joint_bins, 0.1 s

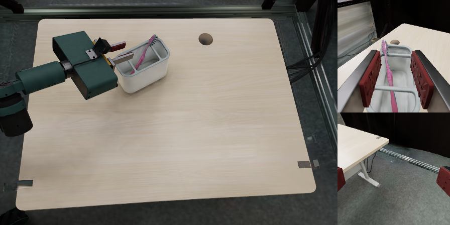R joints 96 -93 77 125 -31 -26 -156, 319 -418 179, 92 0 -38, -2 -100 -3, 86. L joints -123 -105 134 -101 64 48 -48, 556 174 182, 95 -7 -31, -8 -100 0, 26. Camera 352 -166 769, 29 24 -93, 76 -64 8

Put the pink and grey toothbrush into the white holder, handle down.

done
